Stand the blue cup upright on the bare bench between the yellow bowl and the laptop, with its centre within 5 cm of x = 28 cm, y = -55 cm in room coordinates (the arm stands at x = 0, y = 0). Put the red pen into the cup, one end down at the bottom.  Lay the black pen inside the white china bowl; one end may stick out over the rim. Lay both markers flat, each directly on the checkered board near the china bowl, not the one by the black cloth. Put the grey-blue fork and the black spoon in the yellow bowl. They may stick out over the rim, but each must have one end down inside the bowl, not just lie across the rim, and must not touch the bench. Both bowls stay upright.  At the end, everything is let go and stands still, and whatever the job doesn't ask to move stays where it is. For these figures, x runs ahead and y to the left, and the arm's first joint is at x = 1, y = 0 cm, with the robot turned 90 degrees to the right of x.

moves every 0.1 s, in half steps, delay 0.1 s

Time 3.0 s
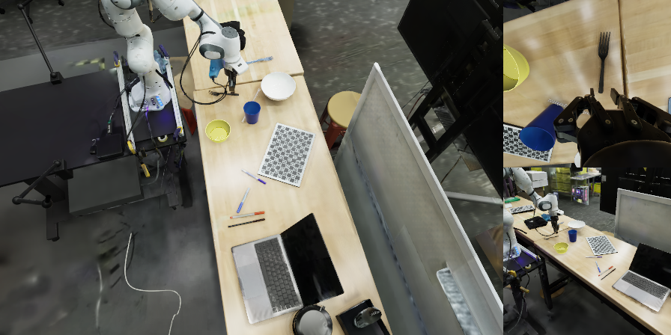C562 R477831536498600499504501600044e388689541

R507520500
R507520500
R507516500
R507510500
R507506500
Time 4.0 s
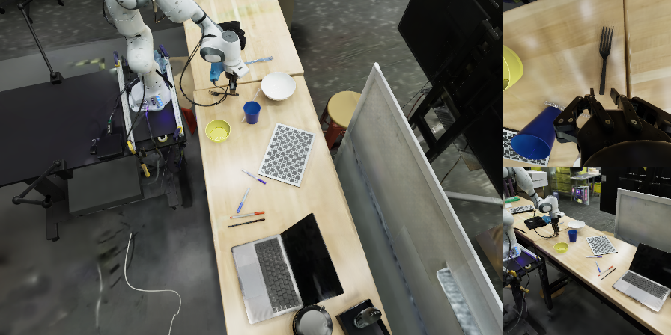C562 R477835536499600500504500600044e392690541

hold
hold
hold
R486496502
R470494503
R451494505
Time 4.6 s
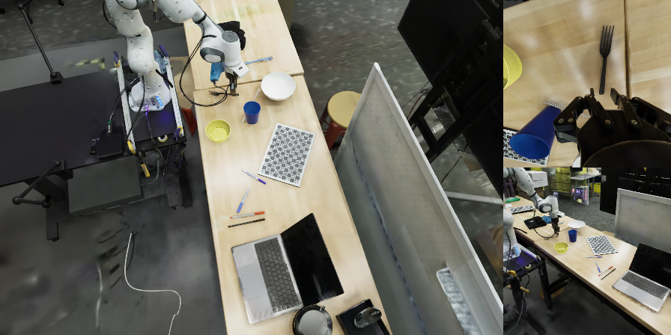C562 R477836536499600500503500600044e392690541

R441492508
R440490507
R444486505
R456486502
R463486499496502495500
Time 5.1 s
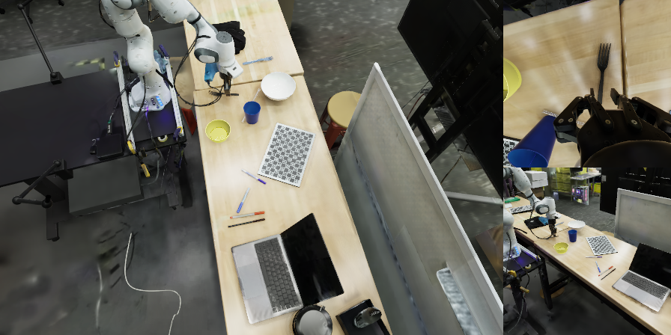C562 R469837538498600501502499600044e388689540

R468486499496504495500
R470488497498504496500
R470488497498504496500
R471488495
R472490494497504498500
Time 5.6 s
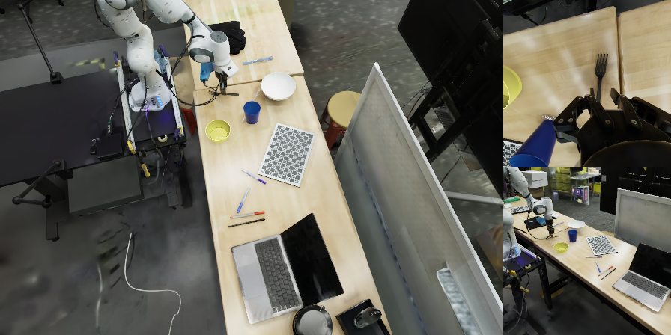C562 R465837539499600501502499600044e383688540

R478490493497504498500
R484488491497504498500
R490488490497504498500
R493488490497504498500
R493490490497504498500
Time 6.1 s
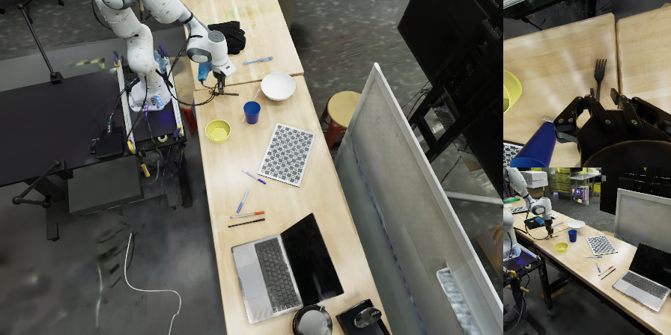C562 R463837539499600502502498600044e381688539

R493490490497504498500
R492490491
R494492495
R496494499
hold
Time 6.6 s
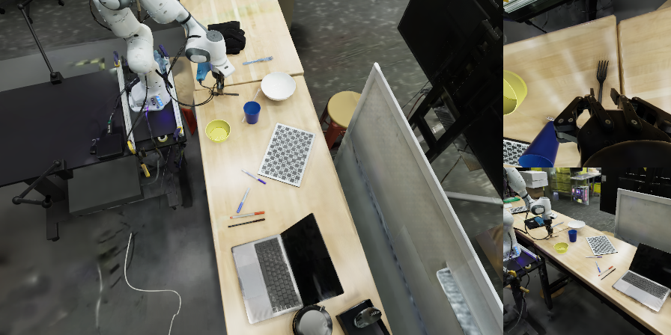C562 R462835537500600500504500600044e378688539

hold
hold
hold
hold
hold
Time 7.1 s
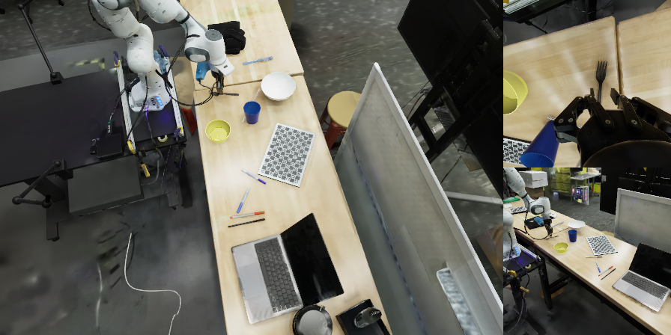C562 R462835538501600500504500600044e377688539

hold
hold
hold
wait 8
R506504499500500500487
R510510500500500500487
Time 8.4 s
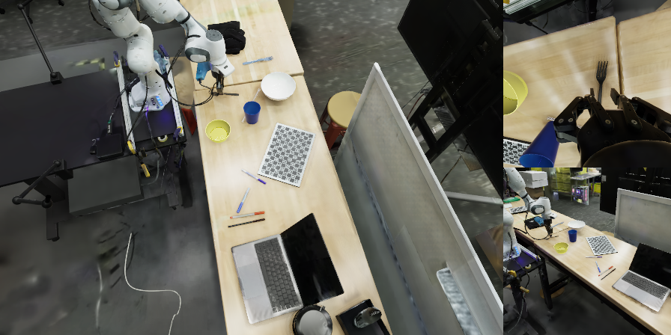C562 R462835538500600500504500600043e378688539

R512514501500500500489
R514516501
R513514502
R515516504
R514518505
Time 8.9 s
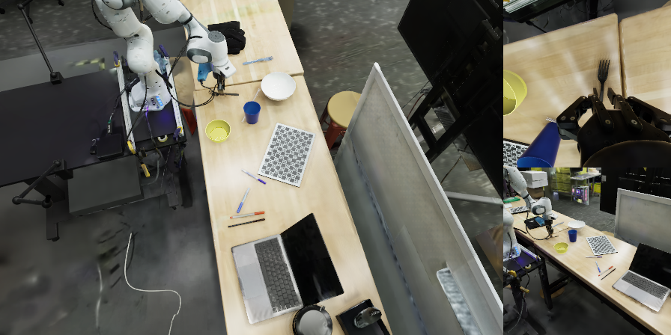C562 R463837537498600499504501600031e381688540

R512522507
R512524507
R511518508
R511516508
R511514508
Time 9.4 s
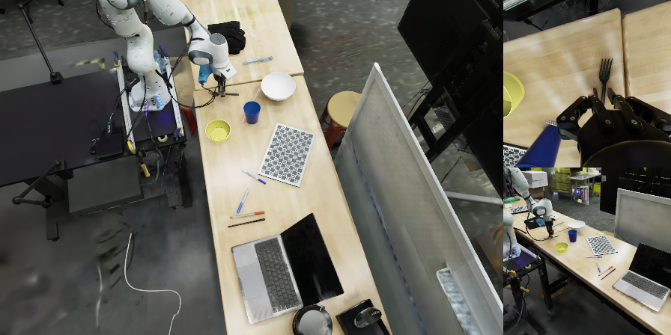C562 R463840536498600499504501600031e386689540

R510512510
R510512510
R510512510
R510512510
R508514509
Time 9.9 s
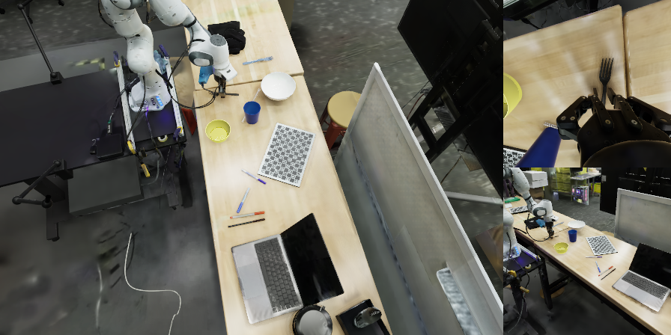C562 R463842537498600499505501600031e388689540

R508514509
R508514509
R500500500500500500500
R500500500
hold
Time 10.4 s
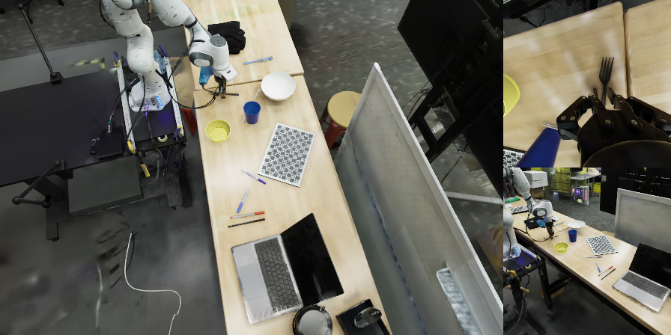C562 R464842537498600499505501600031e389689540

hold
hold
hold
R500500500500500500468
R500500500500500500468
R499500502500500500471
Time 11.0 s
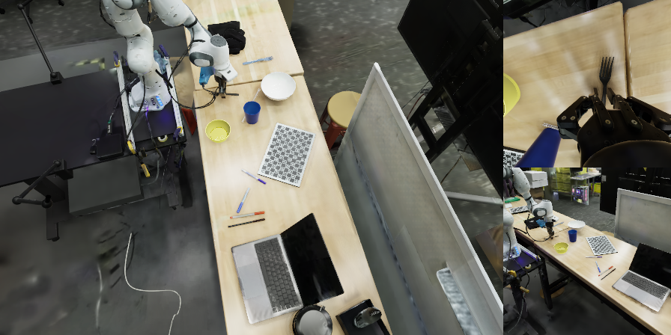C562 R464842537498600499505501600024e389689540

R497502500500500500480
R497502500500500500490
R497500500500500500492
R497500500500500500492
R497500500500500500492
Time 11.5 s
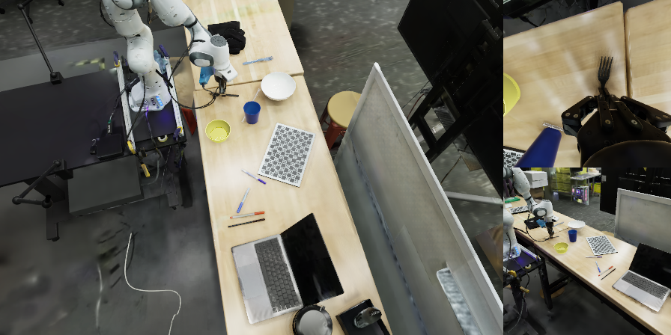C562 R464842537498600499505501600008e389689540

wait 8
R498472499
R498444499
R502416477500486490492
R507394458501472478492
R504400438505460471492
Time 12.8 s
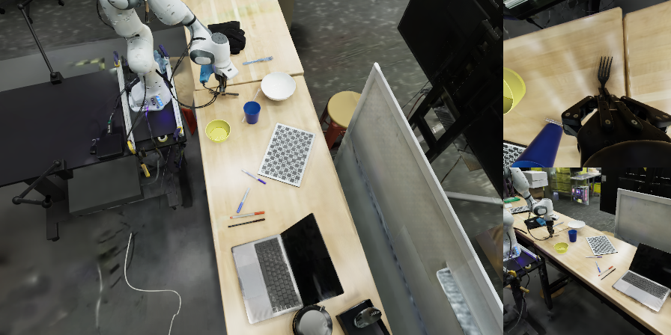C562 R465837535498600498501502600008e384689539

R497414428507454468492
R491430426508450466492
R493440430508448466492
R498444433509448464492
R505446436511448463492
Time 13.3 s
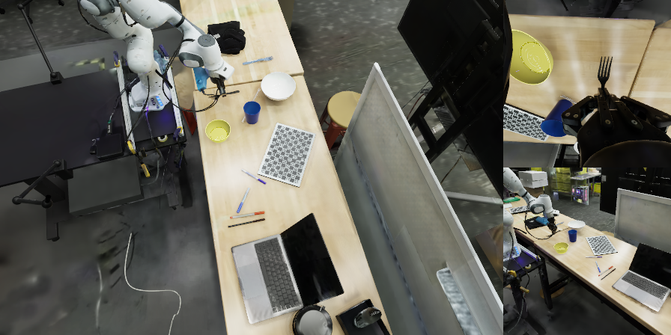C562 R466824521513599504475500597008e365689533

R510448440513446462492
R514448445516446462492
R518450446519446464492
R519452444521448466492
R521454443523448470492
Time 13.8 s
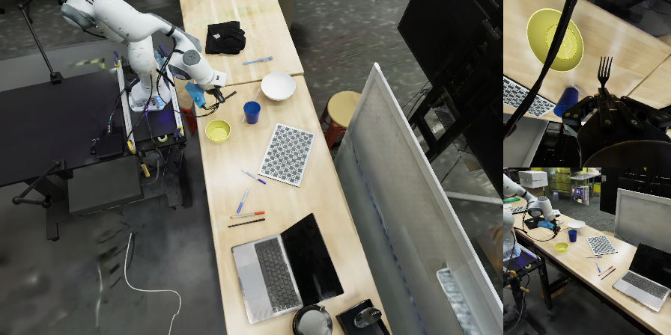C562 R465818507527595517447500585008e353694522

R522458441523448470492
R525460441526446469492
R527462438527448470492
R529482439527450470492
R529500439528452473492
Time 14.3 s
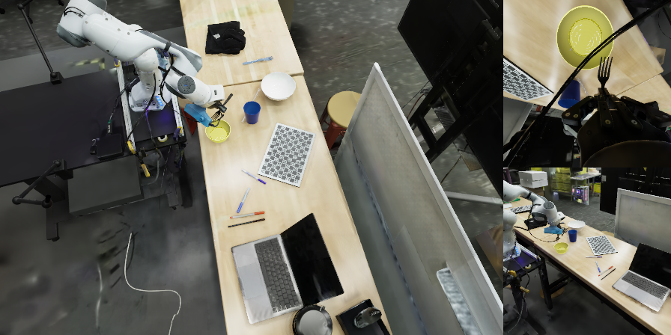C562 R465815494530587540423497564008e349701507

R525526456520464477492
R525538474513478482492
R524538488509488484492
R520534493505492486492
R522518491502496487492
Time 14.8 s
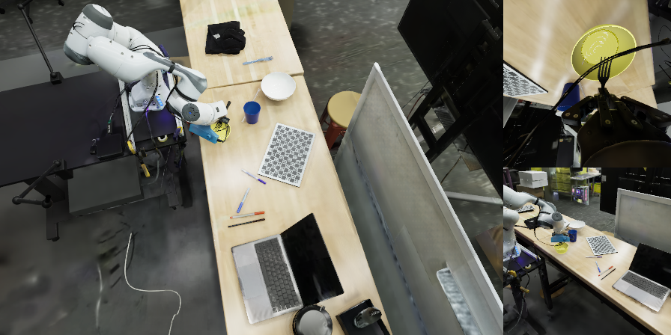C562 R466823488526580553413495550008e354708494

R522512484500498487492
R521508478498498486492
R521508476498500486492
R522508477498500486492
R524508478498500486492
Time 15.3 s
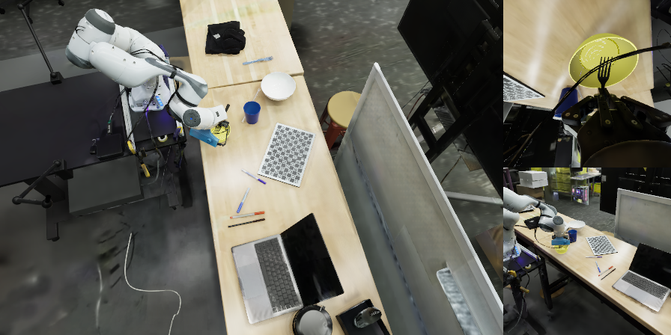C562 R464828487525580555413494548008e356710491

R524508478498500486492
R524508478498500486492
R524504481496500485492
R528498483496500485492
R528494486496500485492
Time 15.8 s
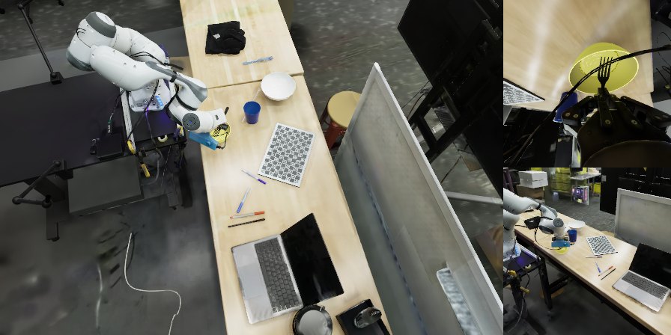C562 R463831486525580555413494548008e356712489

R528492486498500486492
R528492486498500486492
R528492486498500486492
R523494490500500487492
R516496495499500492492
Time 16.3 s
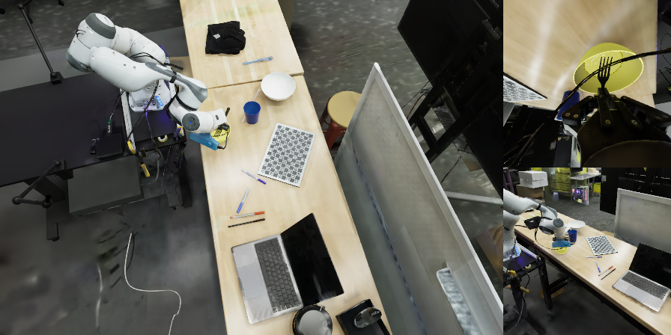C562 R465830484527580554412498548008e356712488

R510496497
R504498501
hold
hold
hold
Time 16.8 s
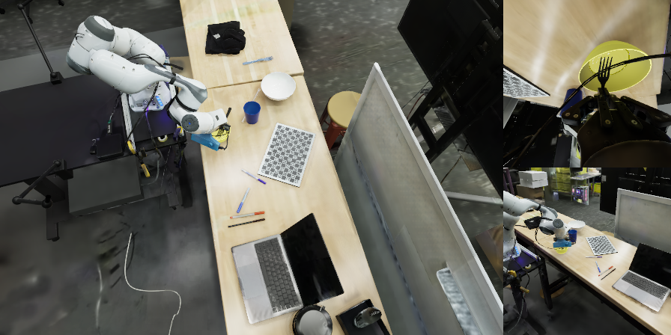C562 R467830484530578554412501548008e355714487

R497500500499500502514
R497500500499500502510
R497500500499500502510
hold
hold
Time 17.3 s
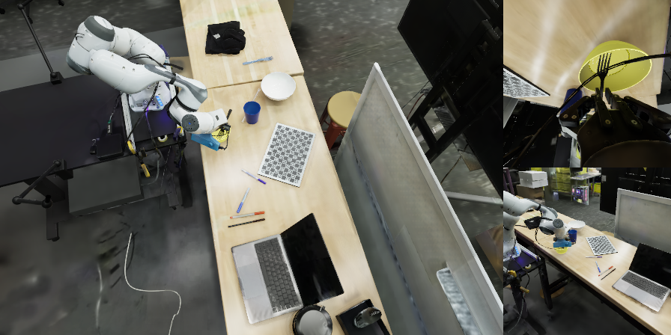C562 R467830484530578554412501548019e355714487

hold
hold
hold
hold
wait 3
R499472502
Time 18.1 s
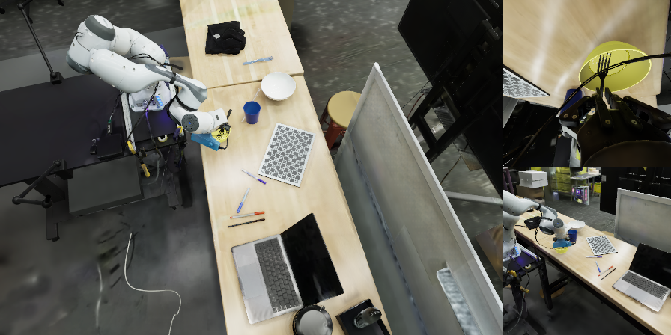C562 R467830484530579554412501548018e355713488

R499442502
R506404522499506502527
R506380542498510506527
R509404567496514509524
R511438581493516512515
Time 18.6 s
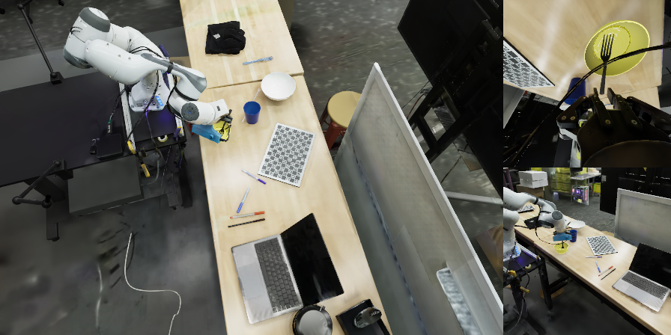C562 R471816486532580551413503550033e352709493

R514470591492518514507
R514488571494518511500
R518496569494520508500
R521498568494522508500
R527496578492522507500
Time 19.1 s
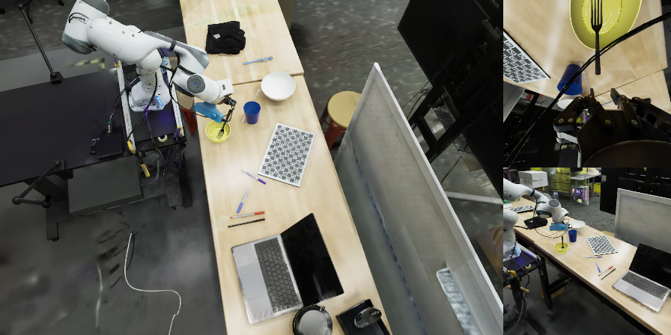C562 R475810502530585543417501556045e353702503

R520496563494518505500
R522500564492520507500
R526504565494522508500
R530508573493524510500
R525508559494520508500
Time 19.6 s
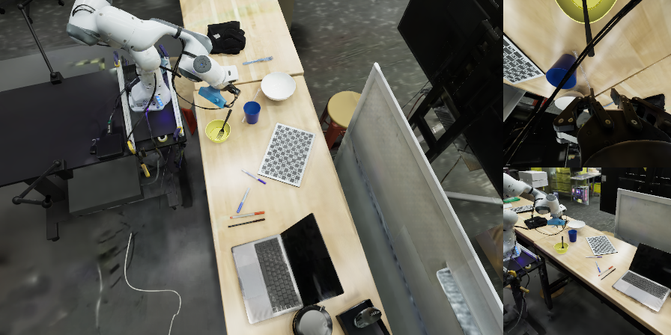C562 R480810516530589535423501564045e357697509

R527514560494520508500
R531516566494520508500
R537518578493522510500
R532516564494518508500
R533518565493518510500
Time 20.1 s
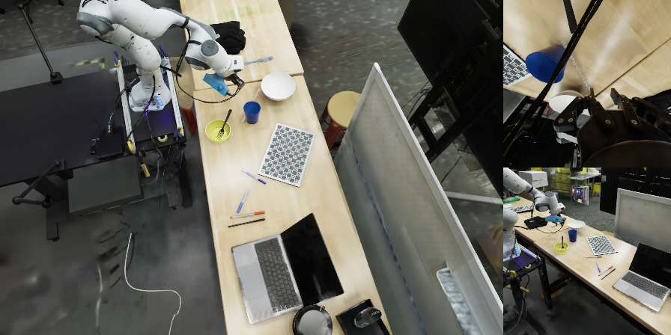C562 R485813530528592527429500571045e366693517

R536520565493520510500
R540520573493522510500
R538514559494518508500
R541516561494518508500
R546516562493520510500
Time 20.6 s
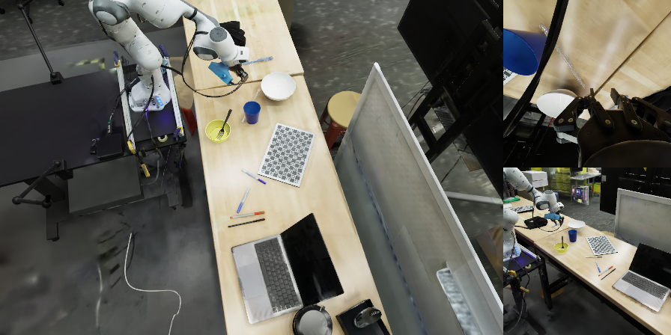C562 R489817544524595520436500576045e378690526

R549516572493522510500
R544512561494520508500
R546516562494520508500
R546516565493520510500
R550518573493522510500
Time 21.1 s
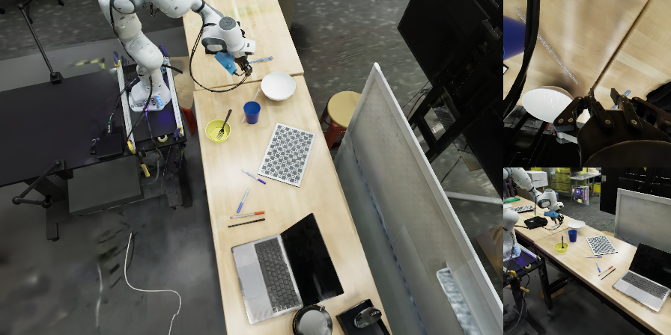C562 R494821556520597514443500582045e388689537

R543514563496520509500
R542516567494520511500
R543516570495520514500
R545516579495522516500
R539512567496518515500
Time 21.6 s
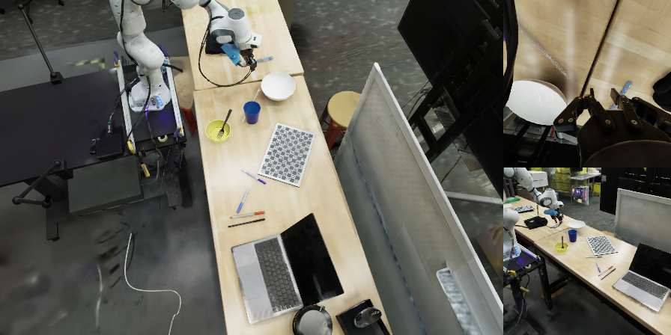C562 R500825569516598507451502587045e397691549

R541514569496518515500
R541516571496520515500
R543516580496522515500
R538512569498520513500
R536512565498518513500
